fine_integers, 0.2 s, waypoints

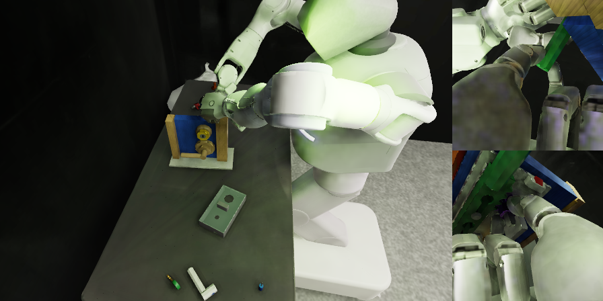R 484 -70 166, 19 98 -4, 12 2 99, 14, tips -47 -80 195, -46 -101 195, -29 -73 101, -9 -76 96, 11 -84 87. L 458 -63 241, 13 -65 -75, 99 13 6, 13, tips -41 85 192, -42 107 192, -23 80 98, -2 81 92, 15 86 84. Camera 364 727 826, 4 -70 -72, -100 -5 0
48441,-6957,16607,3395,22080,21371,1374,-4699,-8001,19507,-4557,-10140,19500,-2907,-7335,10076,-887,-7647,9593,1056,-8448,8702,45762,-6300,24139,16720,18592,-5640,1312,-4110,8528,19188,-4229,10729,19209,-2308,7987,9812,-226,8108,9239,1494,8578,8400

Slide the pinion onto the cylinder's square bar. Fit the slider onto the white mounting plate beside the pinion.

48385,-6837,16620,3306,22122,21406,3237,-5112,-7104,19889,-4775,-10699,19722,-2908,-7337,10075,-889,-7650,9589,1055,-8450,8701,45744,-6313,24138,16736,18571,-5661,0,-4116,8508,19199,-4220,10701,19197,-2315,7998,9799,-226,8107,9240,1494,8578,8400
